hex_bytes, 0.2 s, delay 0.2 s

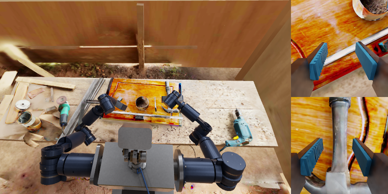R 188 1155 710, -1 93 38, 100 -1 4, 42. L -202 1084 638, 22 91 36, 85 0 -53, 40. Camera 1226, -1 83 55, 100 1 0

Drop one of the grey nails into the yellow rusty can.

5C39677398157018268A9800800800800800800913
